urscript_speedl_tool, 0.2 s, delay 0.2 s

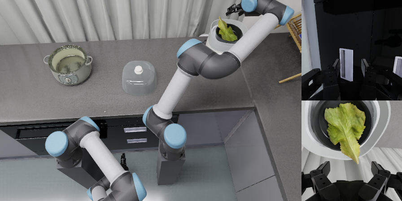R 489 858 1099, -28 88 39, -95 -19 -26, 81. L -196 1604 461, -6 49 87, -4 -87 49, 42. Camera 1917, 0 86 51, 100 0 0

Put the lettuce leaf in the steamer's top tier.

speedl(in_tool([0.000, 0.000, 0.002, 0.00, 0.00, 0.00]), a=5) # right
rq_move(12) # right
speedl(in_tool([0.000, 0.000, 0.000, 0.00, 0.00, 0.00]), a=5) # left
rq_move(129) # left
